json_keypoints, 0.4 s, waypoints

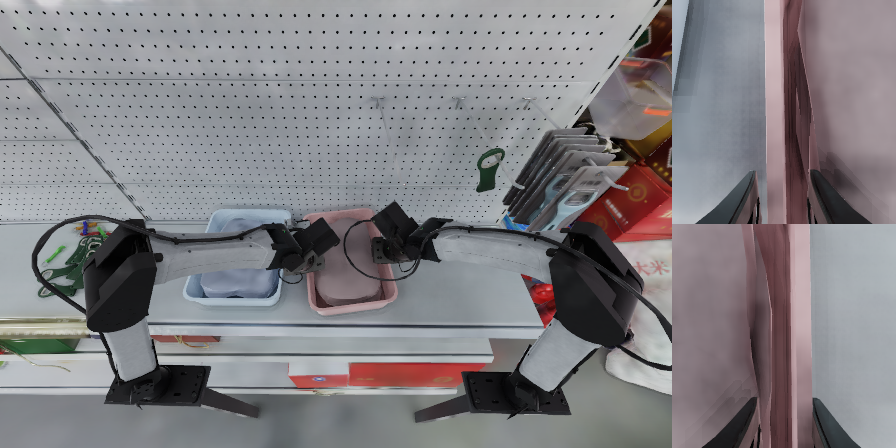R 323 -123 75, 45 19 -87, 14 -98 -14, 25. L 295 81 74, 49 -3 -87, 16 -98 12, 26. Camera -90 -6 726, 62 1 -79, 2 -100 0
{"right": {"points": [268.7, -146.0, 179.7, 319.9, -100.7, 78.5, 326.4, -145.1, 72.0]}, "left": {"points": [235.8, 84.5, 178.1, 298.3, 58.3, 76.5, 291.2, 102.9, 70.8]}}

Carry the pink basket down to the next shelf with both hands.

{"right": {"points": [270.0, -149.8, 168.5, 321.8, -109.9, 66.2, 327.4, -145.8, 61.6]}, "left": {"points": [236.4, 86.3, 170.1, 297.7, 64.3, 67.7, 292.2, 100.6, 63.3]}}
